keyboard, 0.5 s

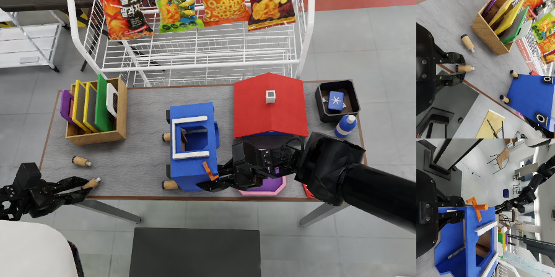R -111 755 182, -88 47 -6, -7 1 100, 6. L -459 821 195, 49 79 38, 61 1 -79, 21. Camera 839, -11 92 37, 99 12 0

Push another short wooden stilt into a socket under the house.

R> x6 L> d35 r48 e5 x21
